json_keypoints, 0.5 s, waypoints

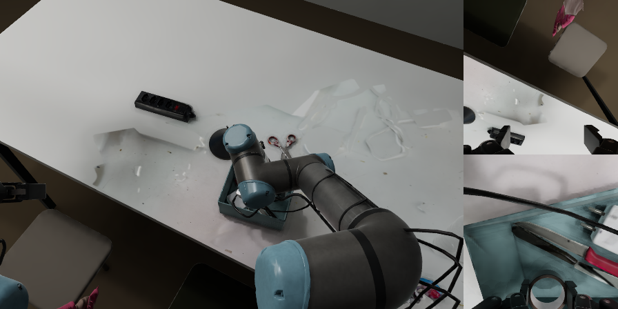R 544 -174 43, 1 -35 -94, 54 79 -29, 45. L 373 364 414, 47 -1 -88, -1 100 -1, 87. Camera 2 -31 1105, 54 -2 -84, -4 -100 0
{"right": {"points": [543.4, -131.8, 155.8, 526.7, -199.3, 52.7, 562.2, -148.0, 34.0]}, "left": {"points": [317.2, 365.6, 520.2, 373.0, 418.1, 413.4, 373.6, 310.8, 414.8]}}

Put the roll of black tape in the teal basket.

{"right": {"points": [542.7, -132.7, 138.9, 522.7, -204.7, 37.5, 564.4, -144.4, 15.4]}, "left": {"points": [317.0, 365.5, 520.0, 372.9, 418.3, 413.3, 373.6, 310.7, 414.6]}}
